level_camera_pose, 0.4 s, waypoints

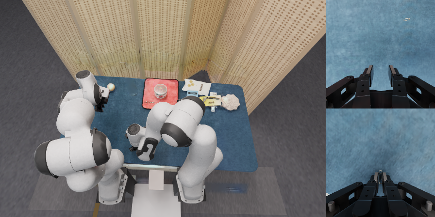R -142 1211 386, -1 100 0, 82 1 57, 7. L -377 998 584, 1 100 0, -5 0 -100, 28. Camera 1231, 2 86 51, 100 -2 0
R465803347499600500582501557007 L406750396501600500495500400028

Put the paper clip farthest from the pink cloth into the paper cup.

R468782348500600499582501557000
